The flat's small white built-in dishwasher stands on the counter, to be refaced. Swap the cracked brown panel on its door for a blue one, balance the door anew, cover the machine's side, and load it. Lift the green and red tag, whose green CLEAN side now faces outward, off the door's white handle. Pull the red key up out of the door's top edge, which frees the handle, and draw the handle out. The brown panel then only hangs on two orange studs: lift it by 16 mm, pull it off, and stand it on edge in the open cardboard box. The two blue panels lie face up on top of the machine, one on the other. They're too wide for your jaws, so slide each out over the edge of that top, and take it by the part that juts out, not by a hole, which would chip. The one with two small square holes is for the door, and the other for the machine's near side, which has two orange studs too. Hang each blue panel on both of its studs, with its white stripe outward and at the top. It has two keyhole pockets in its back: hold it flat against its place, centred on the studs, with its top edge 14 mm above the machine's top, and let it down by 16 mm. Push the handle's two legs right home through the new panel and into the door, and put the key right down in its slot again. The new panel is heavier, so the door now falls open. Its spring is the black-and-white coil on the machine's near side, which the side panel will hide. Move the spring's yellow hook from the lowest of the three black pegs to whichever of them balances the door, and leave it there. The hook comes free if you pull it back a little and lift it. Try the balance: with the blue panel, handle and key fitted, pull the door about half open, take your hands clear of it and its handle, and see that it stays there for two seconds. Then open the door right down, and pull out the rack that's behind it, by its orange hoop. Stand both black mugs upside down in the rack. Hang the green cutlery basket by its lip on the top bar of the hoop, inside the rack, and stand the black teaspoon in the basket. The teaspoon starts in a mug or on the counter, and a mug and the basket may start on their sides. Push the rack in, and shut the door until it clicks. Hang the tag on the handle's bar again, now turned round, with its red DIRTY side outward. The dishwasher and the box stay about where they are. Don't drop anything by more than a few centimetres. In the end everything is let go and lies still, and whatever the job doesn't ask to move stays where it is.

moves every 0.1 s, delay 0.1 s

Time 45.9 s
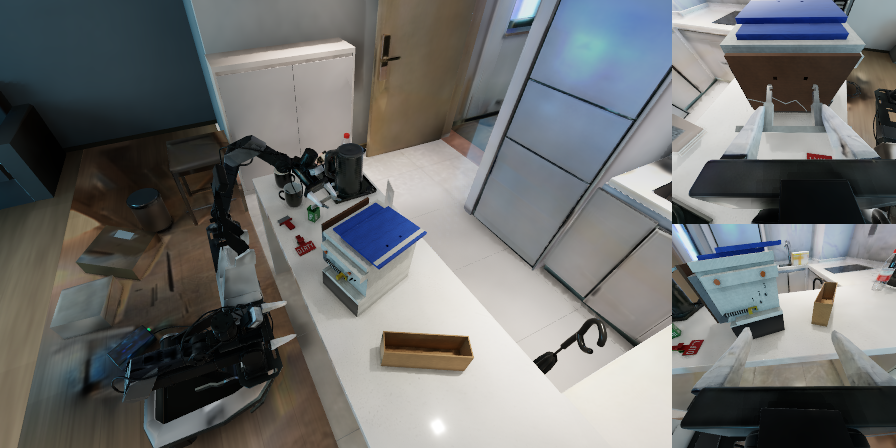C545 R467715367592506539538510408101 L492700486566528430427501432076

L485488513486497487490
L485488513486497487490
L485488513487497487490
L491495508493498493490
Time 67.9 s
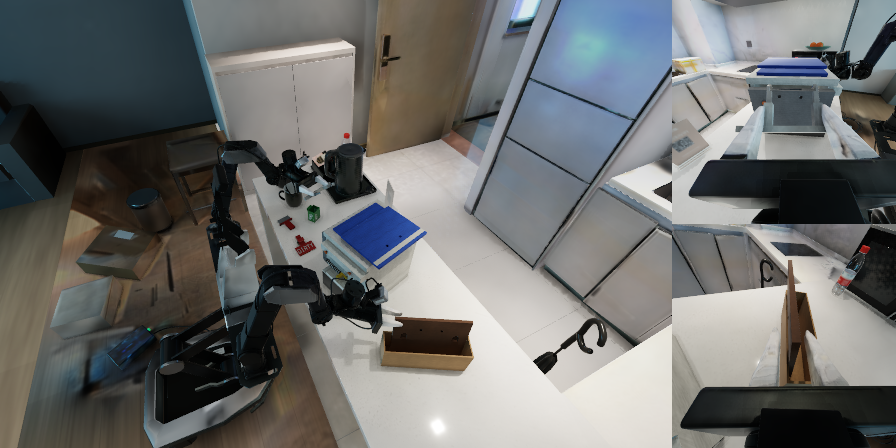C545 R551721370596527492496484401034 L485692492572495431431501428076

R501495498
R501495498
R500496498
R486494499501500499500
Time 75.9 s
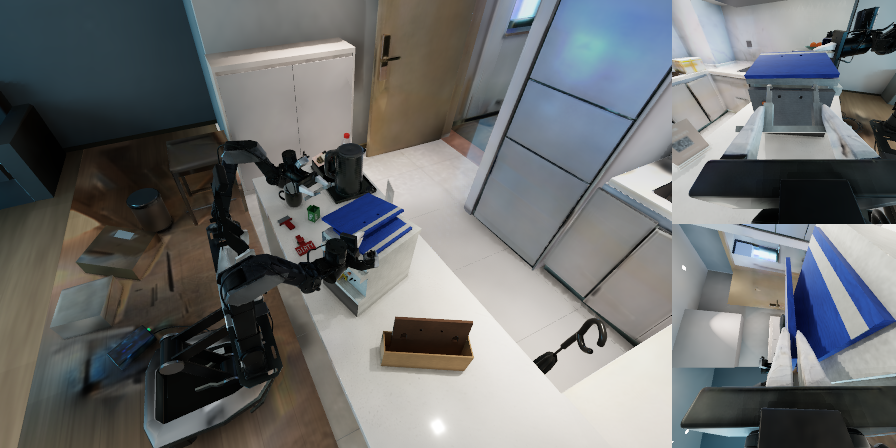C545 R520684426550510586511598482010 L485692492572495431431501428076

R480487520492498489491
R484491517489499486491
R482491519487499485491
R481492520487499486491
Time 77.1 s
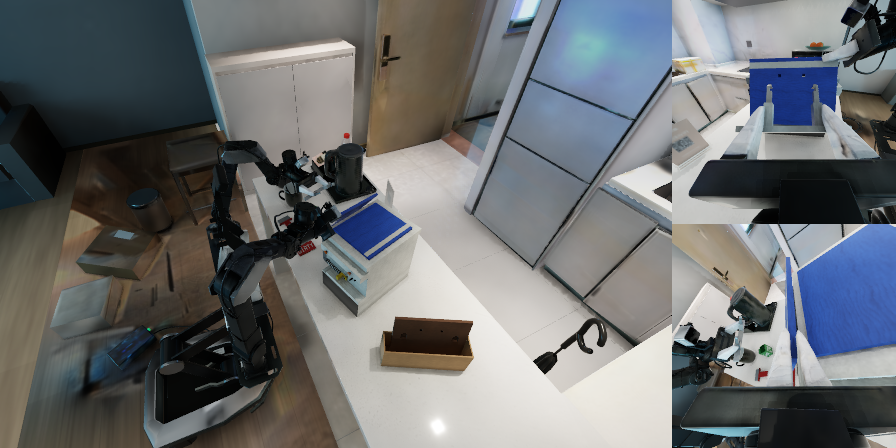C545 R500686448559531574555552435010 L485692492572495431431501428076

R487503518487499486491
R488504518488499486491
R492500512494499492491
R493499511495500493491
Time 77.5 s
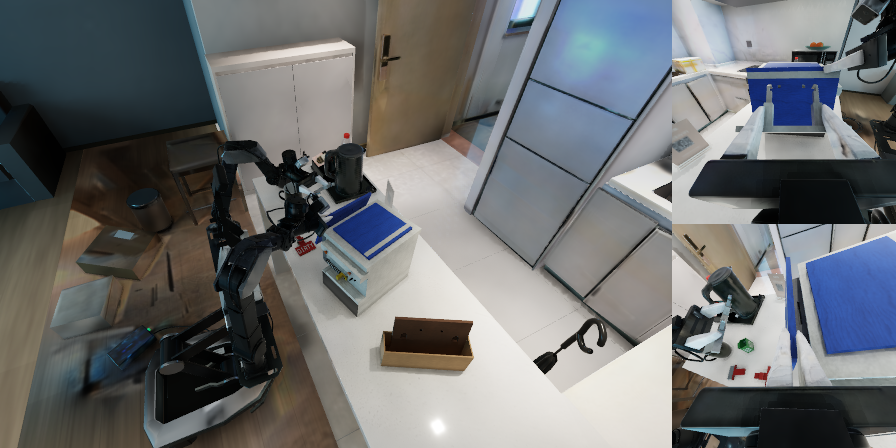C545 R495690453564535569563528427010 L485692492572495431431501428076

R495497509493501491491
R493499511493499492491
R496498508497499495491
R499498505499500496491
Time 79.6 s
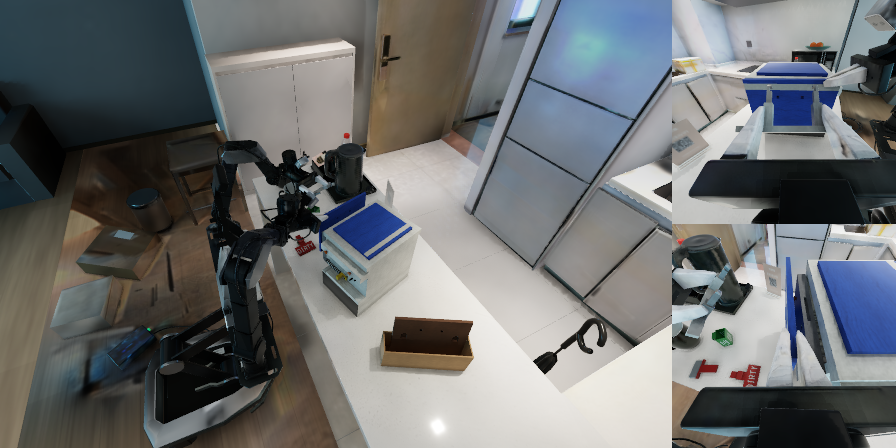C545 R491695458571535562566500425010 L485692492572495431431500428076

hold
R501501498501500500491
R502503495
R504505493501500499491
R504504494
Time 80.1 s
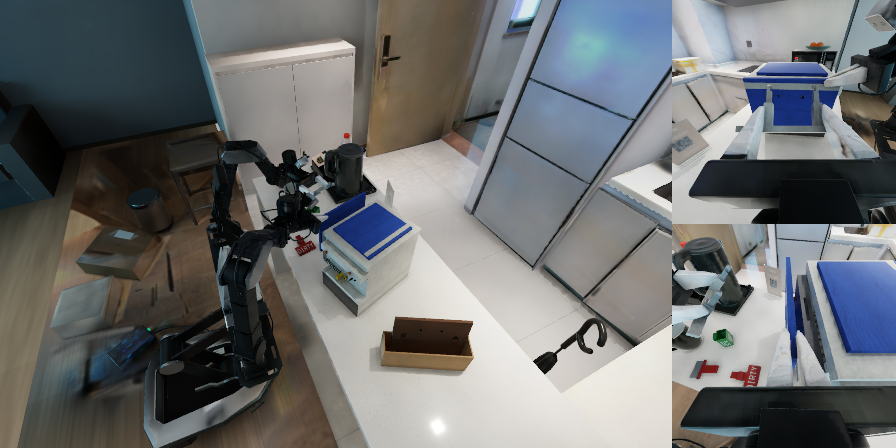C545 R491695457570533563566500425010 L485692492572495431431500428076

R505503494
R505502494
R505501494
R505501494
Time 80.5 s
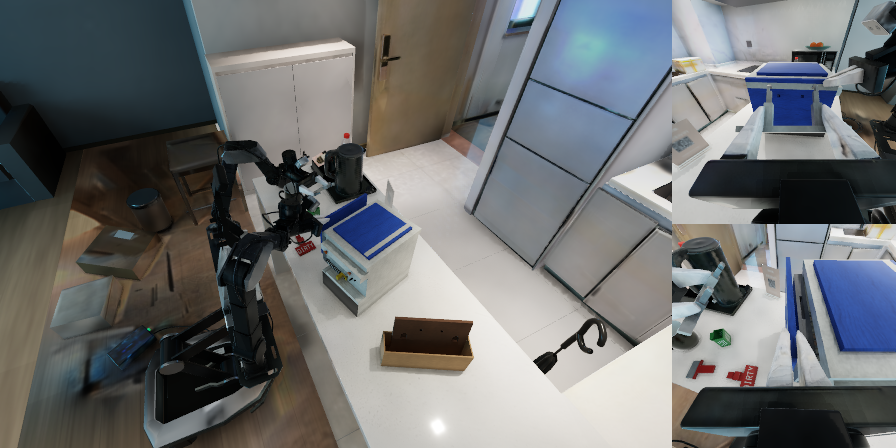C545 R493696455571533563566500425010 L485692492572495431431500428076

R505500494
R505501494
R505500494
R505501494
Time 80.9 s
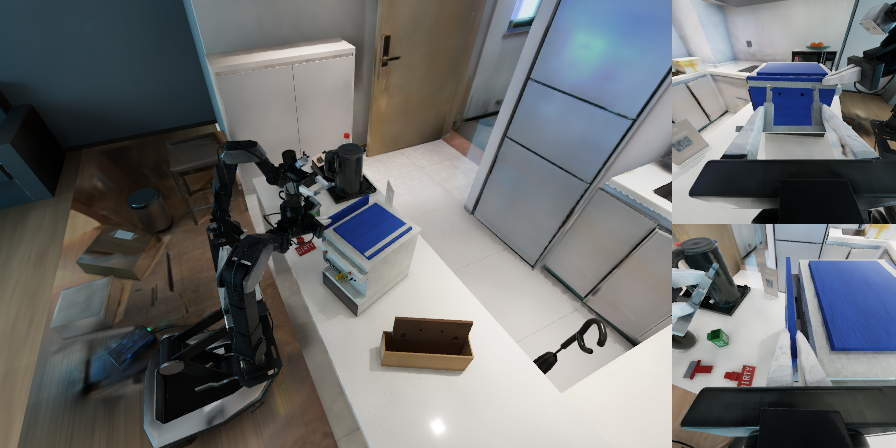C545 R494696453571533563566500425010 L485692492572495431431500428076

R505501494
R505501495
R505501495
R505501495
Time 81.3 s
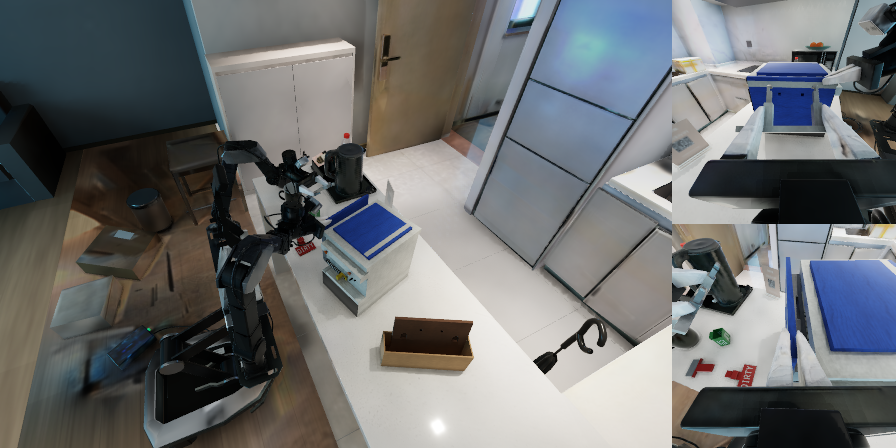C545 R494695453569533564568501426010 L485692492572495431431500428076

R505501495
R505501495
R500500500500500500491
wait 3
R498500502
R496500504
R495500506
R494500508
R493500510
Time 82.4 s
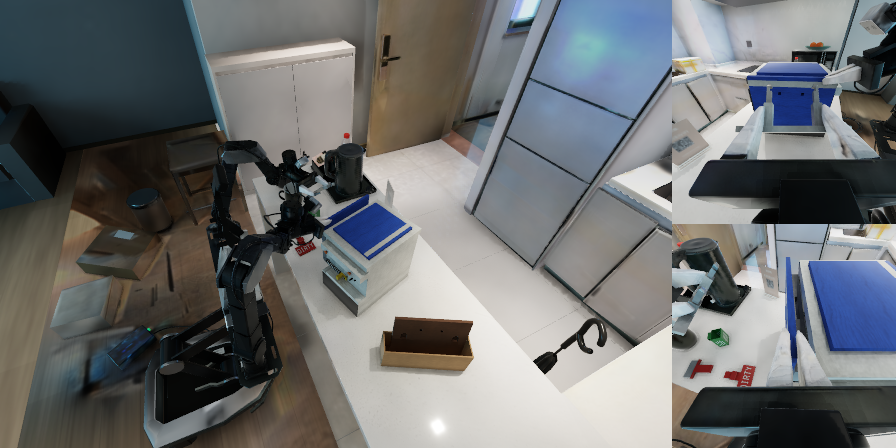C545 R494695453571533563567500425010 L485692492572495431431500428076

R491501510
R492502509
R494502507
R495502505
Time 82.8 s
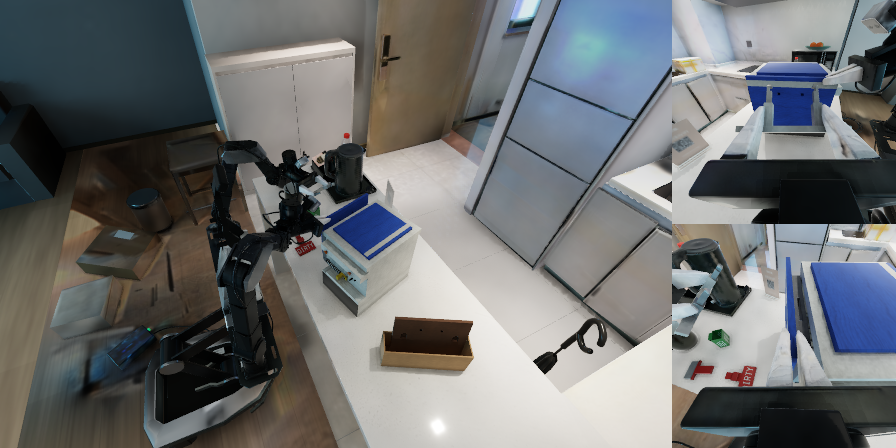C545 R493695455571532563566500425010 L485692492572495431431500428076

R495502505
R495502505
R495502505
R496501504
R498500503
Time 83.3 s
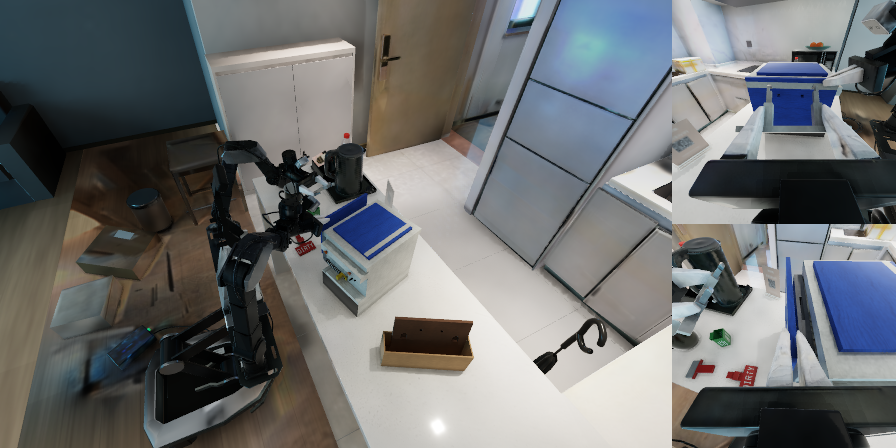C545 R493695455570533563567500426010 L485692492572495431431500428076

hold
hold
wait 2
R501500500499502499491
R502501499497504499491
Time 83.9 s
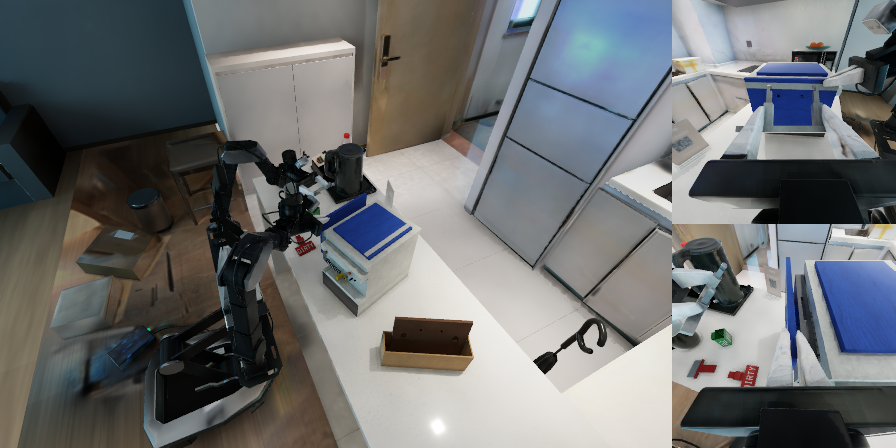C545 R492695456570533563567500426010 L485692492572495431431500428076

R504501497497503499491
R505501495
R505500494
R506500492
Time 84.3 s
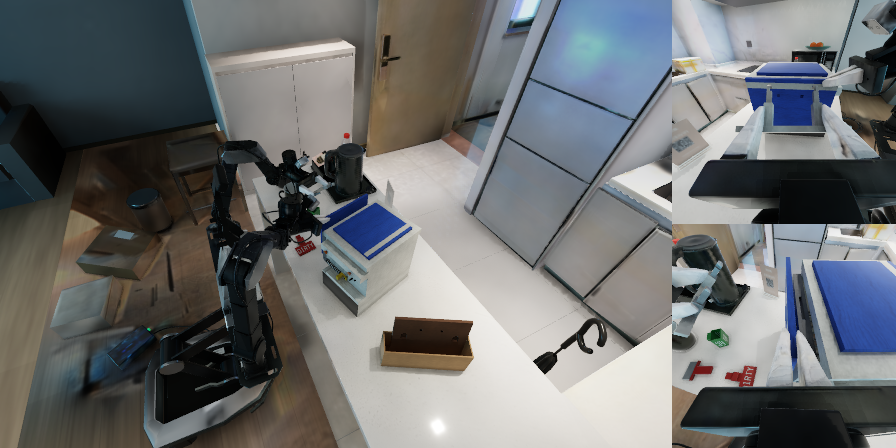C545 R493696456572534561565499424010 L485692492572495431431500428076

R507499491
R507499492
R505499494
R504499496
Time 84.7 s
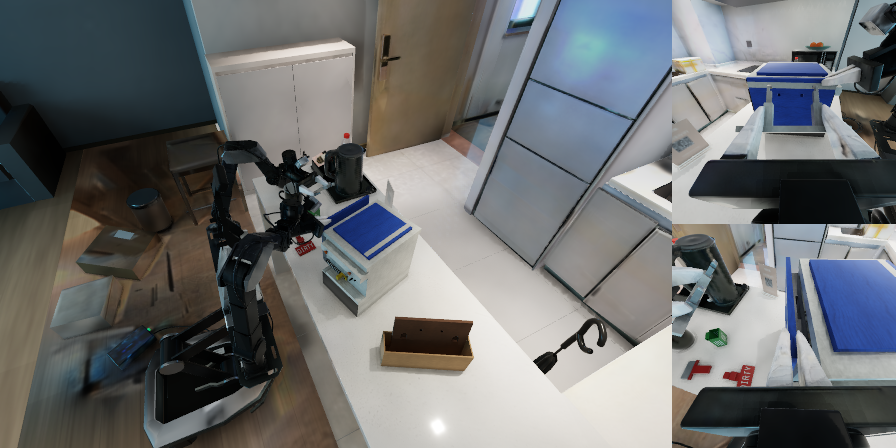C545 R494696454571534562566499425010 L485692492572495431431500428076

R504499496
R503499496
R503499496
R503499496
R503499496
R503500497
R503500497
R503500497
R503500498
R503500498
R502500498
R502500498
R501500498
R501500499
hold
R501504500
R501507501
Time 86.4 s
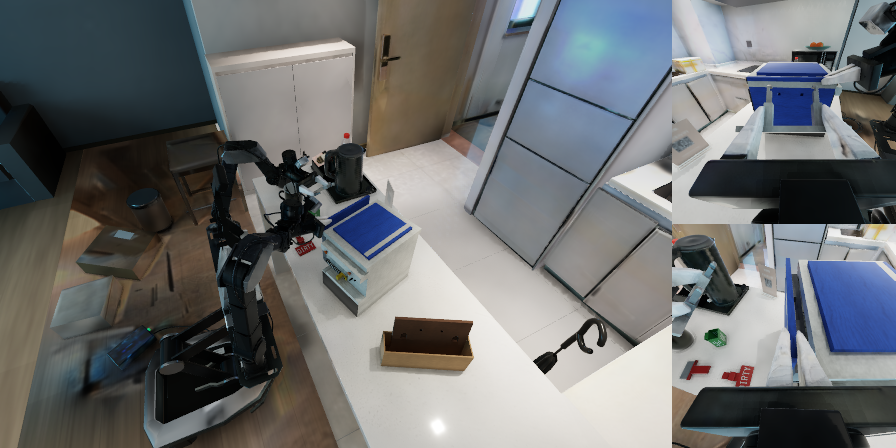C545 R495695454571533562566498425010 L485692492572495431431500428076

R501510501499501501491
R501512501
R500514500
R500515500498501502491
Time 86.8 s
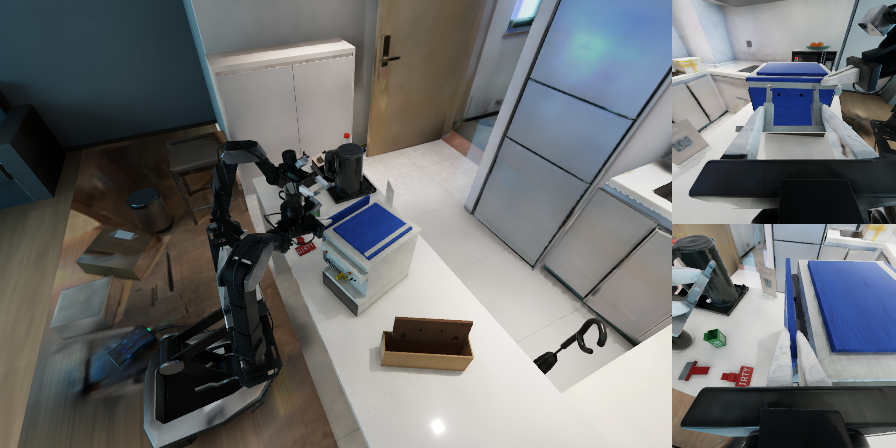C545 R495696454572532562566499424010 L485692492572495431431500428076

R500517500497500503491
R500518500497500503491
R500517500497500503491
R500515500497500503491
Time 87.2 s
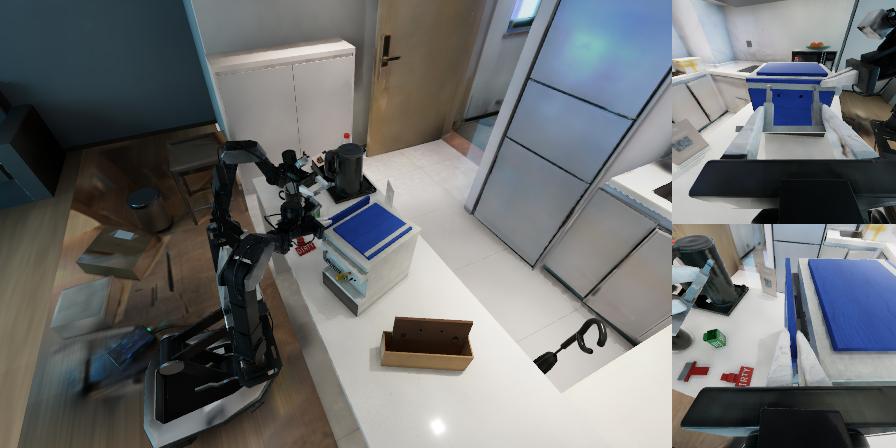C545 R495697454572532562565499424010 L485692492572495431431500428076

R500513499498500502491
R500512499498500502491
R500512499497500502491
R500511500497500502491
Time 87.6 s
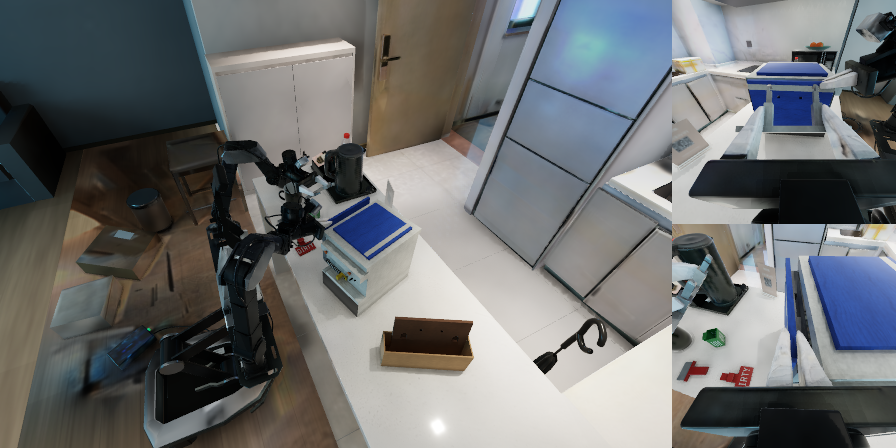C545 R495698454572533562565499424010 L485692492572495431431500428076

R500509500
R500507500
R500507500
R500510500
R499512500
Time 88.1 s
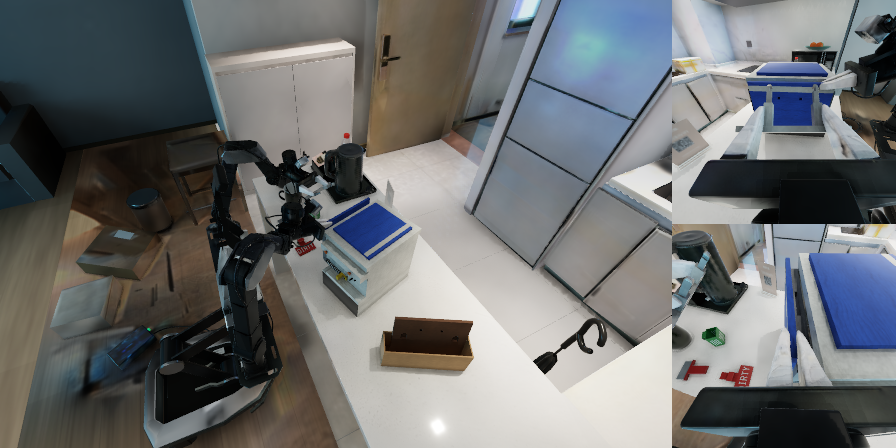C545 R495699454571533562565499424010 L485692492572495431431500428076

R499512500
R499511500
R499511500
R499511500497500501491
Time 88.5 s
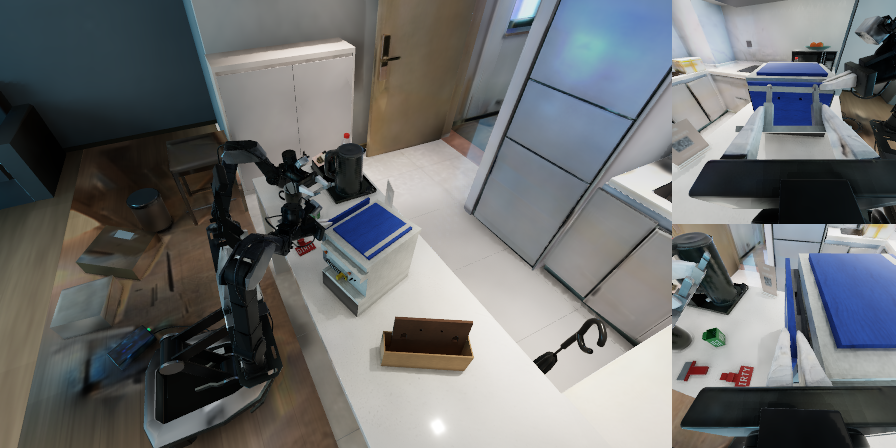C545 R495699454572533562565500424010 L485692492572495431431500428076

R499511500497500501491
R499511500497500501491
R499511500497500501491
R499511500497500501491
R499508500497500501514
R499505500497500501509
R498504502498499502506
R498502502
R487495494
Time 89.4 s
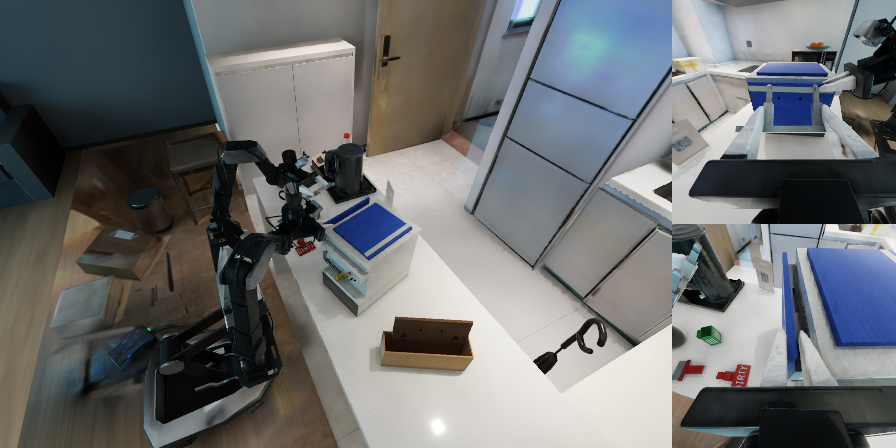C545 R495700453573535559564497423018 L485692492572495431431500428076

R476490485
R467485479500496499500
R464479479501493497500
R474482489502494498500
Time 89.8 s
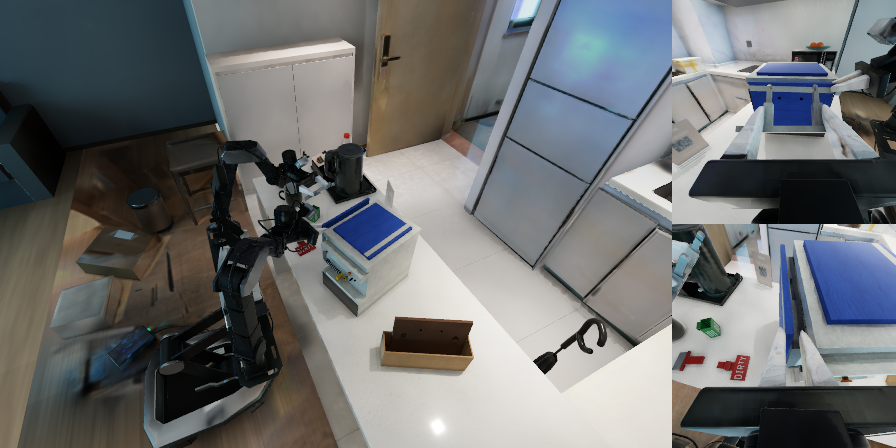C545 R489699447573537558563495423020 L485692492572495431431500428076

R477486494501488495500 L505507495505501505490
R475489498498482492500 L509513491511502510490
R473491495498481490500 L511512488513503513490
R474488495499481489500 L512507487513503511490
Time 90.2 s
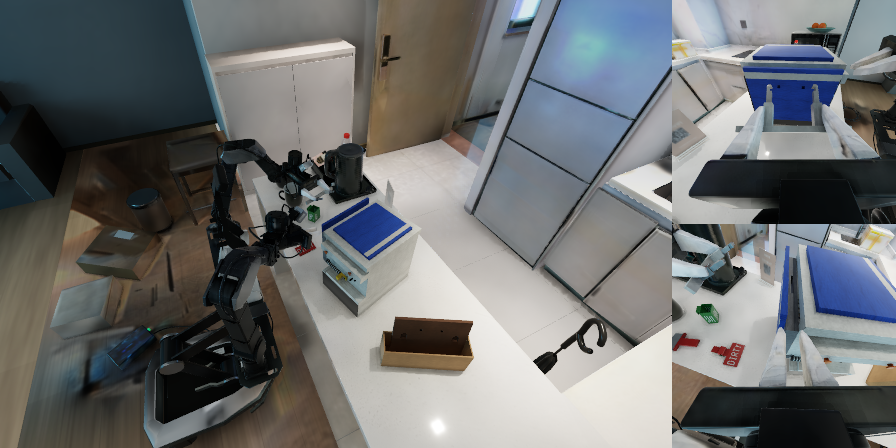C545 R484697441570534563570484431019 L487698490571510430429500429076

R474492495498480489500 L513508487513503511490
R476492495498481489500 L513510487514504512490
R480494495498482488500 L513513487514504513490
R484496495498483487500 L513513487513503513490
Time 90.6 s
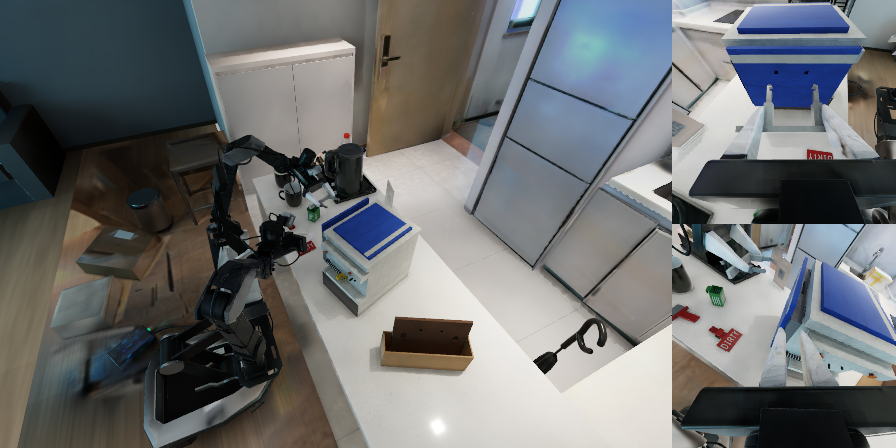C545 R478697437561530574579466449019 L491703487564535432427501432076

R490499496498484487500 L515510484511503511490
R493501498499484488500 L516508483509503508490
R494499500500489492500 L511504487505502504490
R495498500501491493500 L509501489
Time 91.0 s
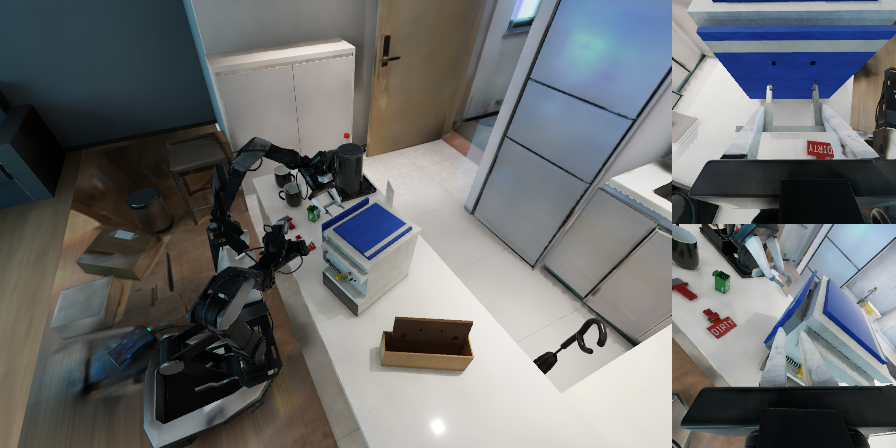C545 R477700434553526581579450464019 L496708482556553436425500434076

R495495502502490492500 L509499489
R496497501502491492500 L509498489
R495497502502492493500 L506500490
R493497503501492495500 L505501492
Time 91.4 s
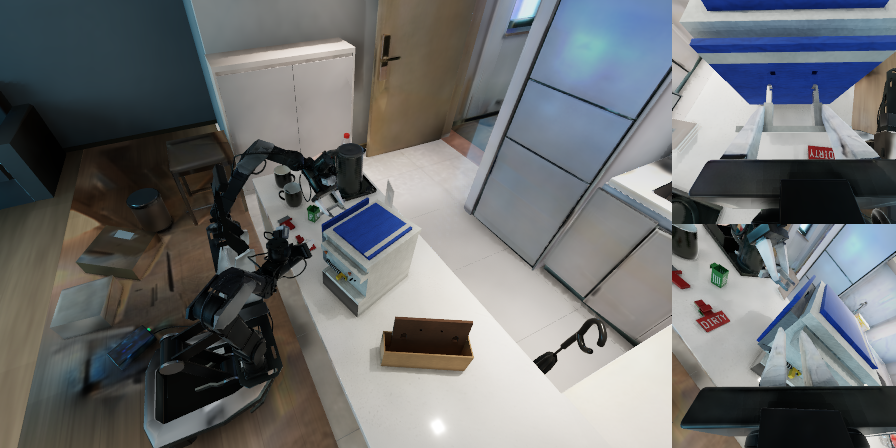C545 R479700432551522583575441470019 L500707478555554437425501434076

R491495502502491494500 L503500495
R490493500503491491500 L501499497
R490494498502491490500
R490495499502491491500
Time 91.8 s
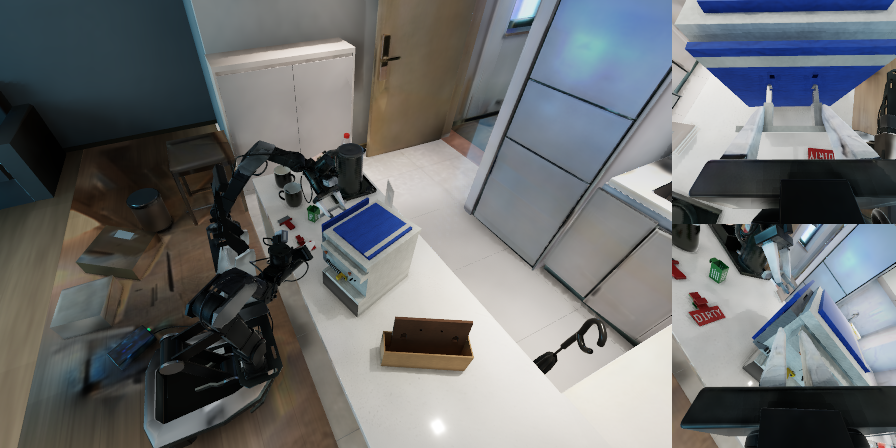C545 R479701430549518586570434474019 L501708477555554437424500435076

R491493502503493495500
R491493505503494498500
R490493506503494499500
R490492506503494499500
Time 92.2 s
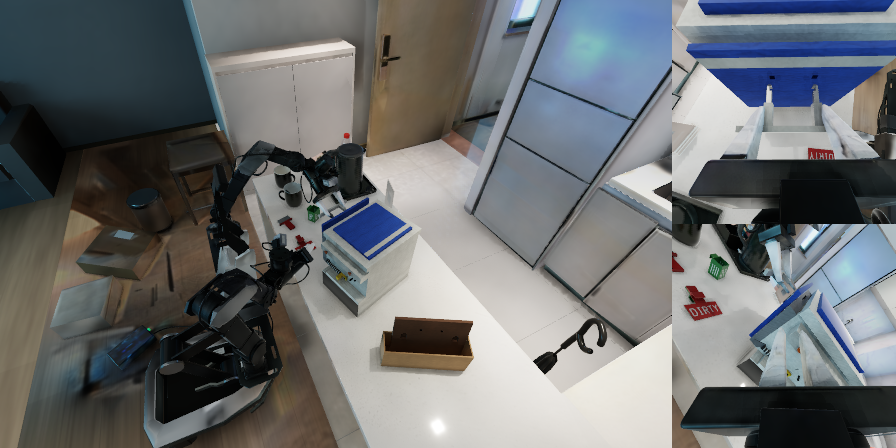C545 R480702429548516586568430476019 L501707477555554436424501435076

R490493506503494499500
R490492507503494499500
R493494505502496499500
R494496503
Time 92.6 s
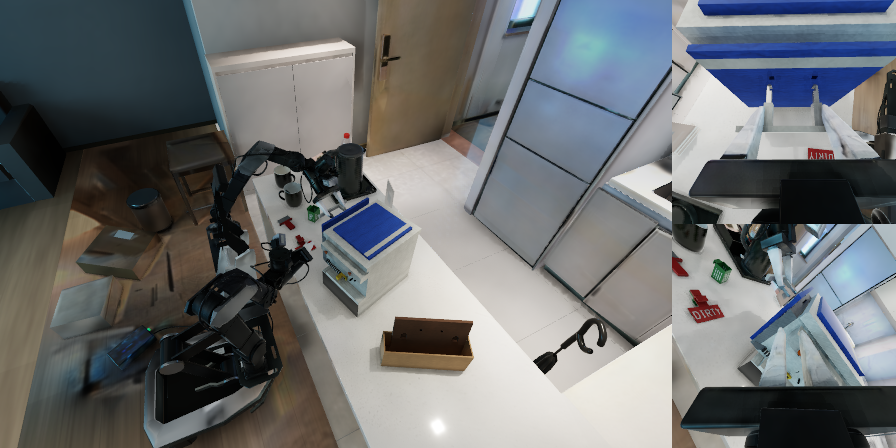C545 R478701430545515588568430477019 L501707477555554436424501435076

R496497502
R498498501
hold
hold
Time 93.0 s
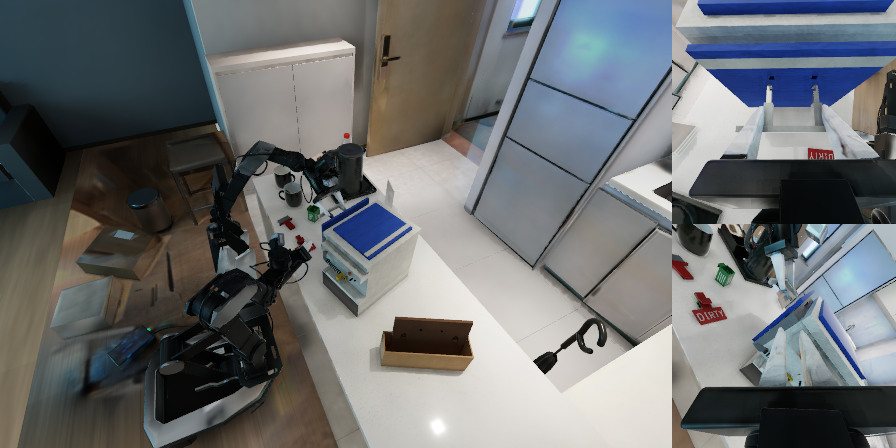C545 R477700430543514589568430478019 L501707477555554436424501435076

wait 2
L501501497
L503502495
L504502493
L503501496
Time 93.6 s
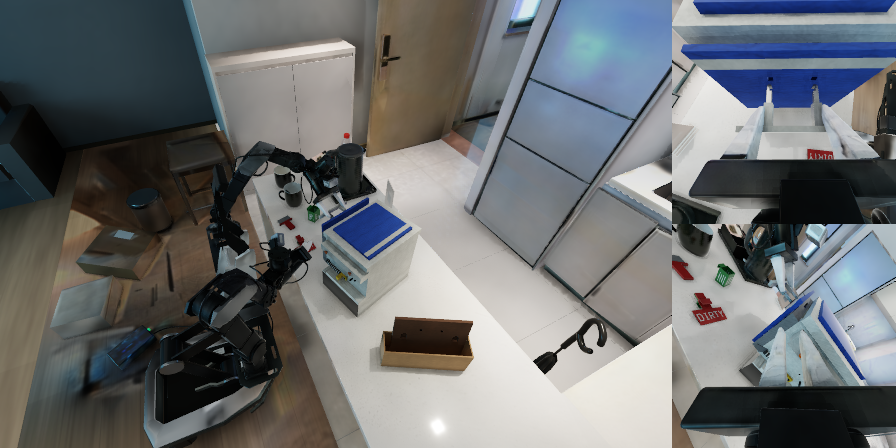C545 R477700430543514589568430478019 L501708476555554437424500434076

L503500496
L505499495
L505499495
L504500495
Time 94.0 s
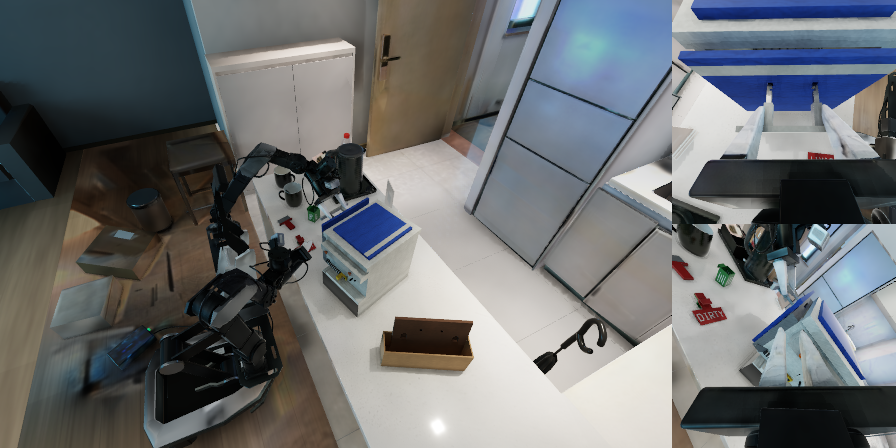C545 R477700430543514589568430478019 L503708474555554436424500434076

L504500495
L504500495
L504500495
L505500495
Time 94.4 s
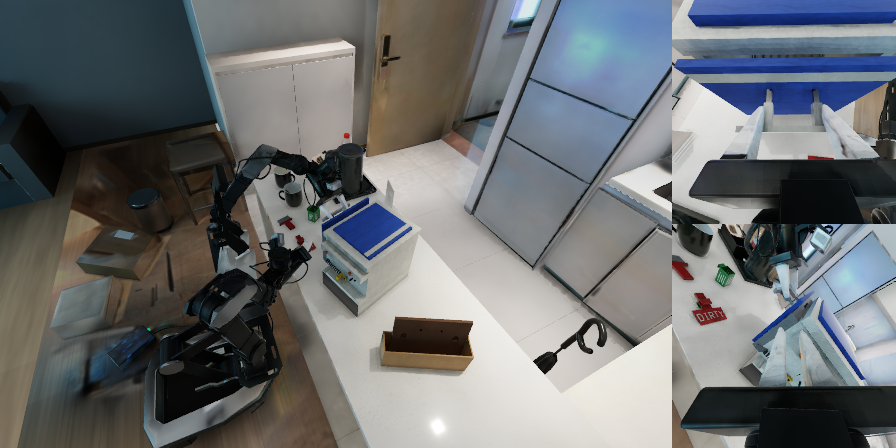C545 R477700430543514589568430478019 L504708472555554436424500435076

L504501495
L504501495
L504501494
L505501494
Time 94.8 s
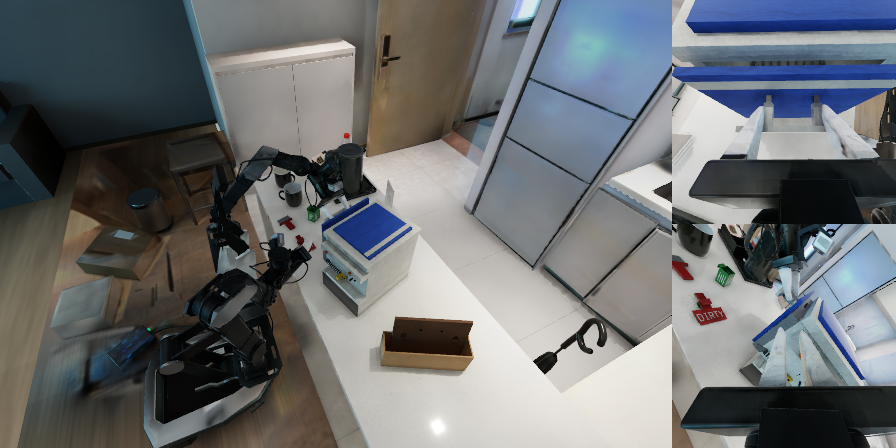C545 R477700430543514589568430478019 L506708470555554436424501434076

L505501494
L505501494
L505501494
L503501496
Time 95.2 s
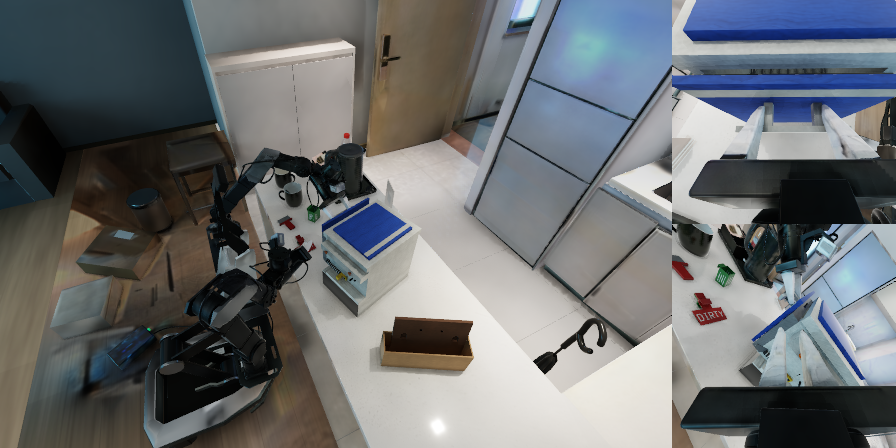C545 R477700430543514589568430478019 L507708468555554437425500434076

L502501497
L502501497
L502502497
L502501497
L502501497
L502502497
L502502497
L502502497500500499521
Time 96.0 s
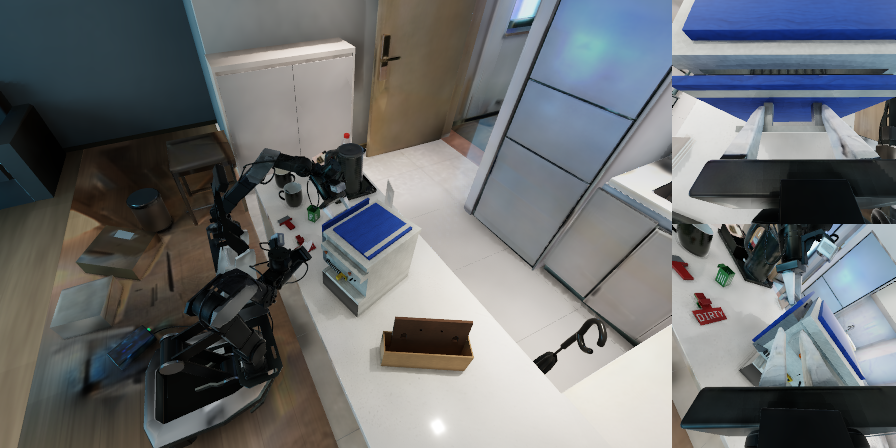C545 R477700430543514589568430478019 L508708468555555437425500434076

L502502497500500499521
L501501497500501499518
L498503501
L499502501
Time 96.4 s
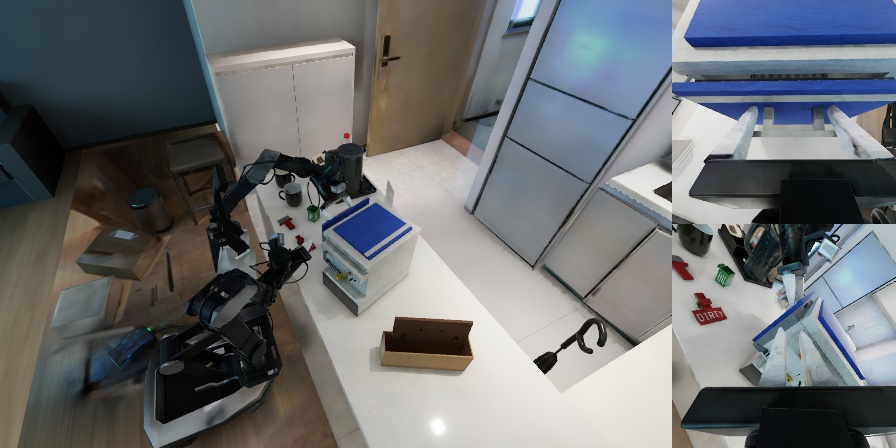C545 R477700430543514589568430478019 L508707467556553437425501434095

L499502501
hold
L491490511498500499500
L483480522495500497500
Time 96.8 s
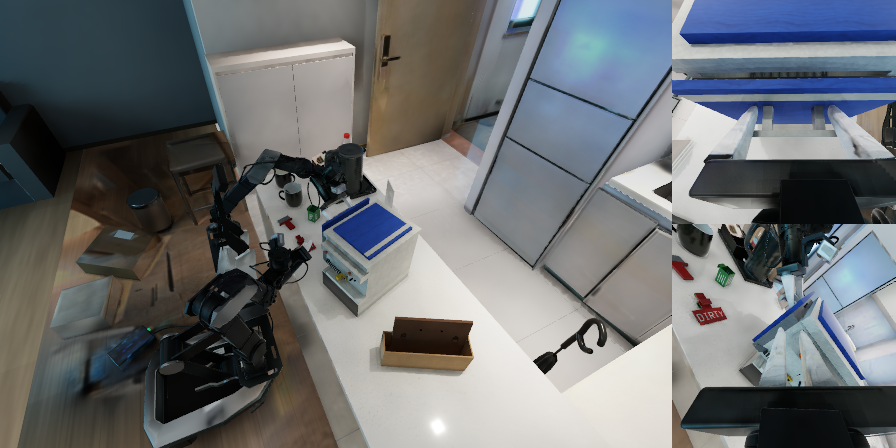C545 R477700430543514589568430478019 L508708467555554436424500435096

L479486531498498498500
L478498535502496500500
L477509529504497503500
L480521524507496507460
